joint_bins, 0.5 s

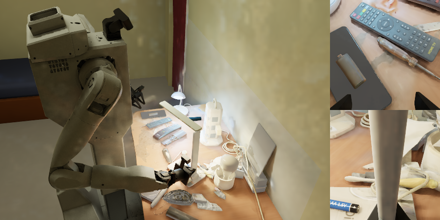R joints 38 -3 -18 114 -4 -4 32, 374 -309 71, 91 28 -31, 30 -96 0, 11. L joints -6 95 -53 -127 54 -2 -6, 304 308 110, 50 -49 -72, -71 -71 -1, 57. Camera -140 -1201 1141, 31 77 -56, 93 -37 0

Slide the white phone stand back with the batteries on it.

123 122 122 122 123 128 137 16 128 128 128 128 128 128 128 164
